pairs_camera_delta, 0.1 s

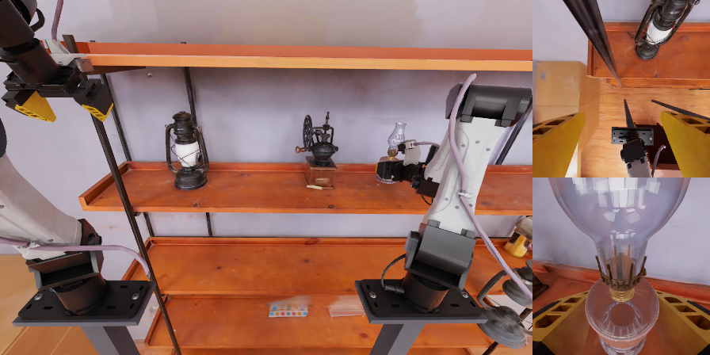R 435 -47 800, -23 -34 91, 97 -11 20, 66. L -381 -125 451, -3 57 82, 100 -2 5, 94. Camera 412, 1 -88 -48

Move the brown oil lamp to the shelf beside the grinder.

R: position x=+4 y=+13 z=+15 rotation rx=-1.0 ry=-0.7 rz=+1.4 grip=-10 | L: position x=+0 y=+0 z=+0
